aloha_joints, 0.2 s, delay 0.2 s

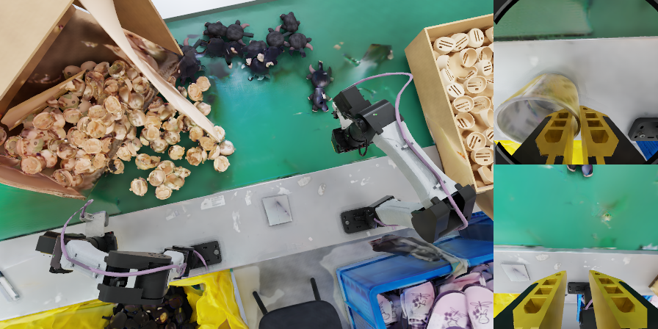R joints 17 84 71 -78 0 13, 229 -230 142, -1 -1 -100, 6 -100 1, 30. L joints 67 88 52 -54 0 67, 94 523 44, 0 -1 -100, 0 -100 1, 6. Camera 78 92 1094, 16 -3 -99, -21 -98 0
[1.172, 1.543, 0.909, -0.949, 0.001, 1.169, 0.06, 0.295, 1.459, 1.237, -1.359, 0.002, 0.232, 0.32]

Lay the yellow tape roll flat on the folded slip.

[1.159, 1.524, 0.948, -1.007, 0.001, 1.156, 0.00, 0.295, 1.459, 1.237, -1.359, 0.002, 0.232, 0.32]
